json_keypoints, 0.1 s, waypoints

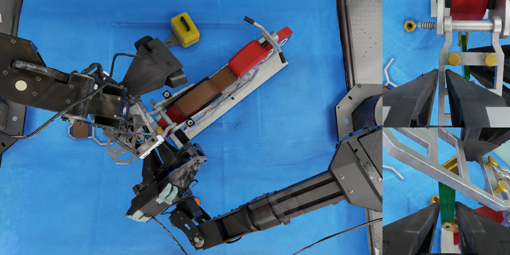R -60 65 114, 83 51 -24, 56 -70 44, 14. L -28 89 165, 10 -16 -98, -75 -66 3, 6. Camera -141 5 675, 19 -3 -98, 1 -100 4
{"right": {"points": [-158.9, 4.2, 143.2, -69.3, 77.3, 106.8, -50.1, 53.1, 121.8]}, "left": {"points": [-40.8, 108.7, 282.6, -37.9, 80.7, 165.2, -18.6, 97.5, 164.5]}}

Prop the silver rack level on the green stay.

{"right": {"points": [-158.9, 4.3, 143.1, -65.3, 72.3, 109.9, -54.1, 58.3, 118.6]}, "left": {"points": [-50.9, 119.9, 277.7, -39.4, 86.5, 162.6, -24.2, 99.4, 162.1]}}
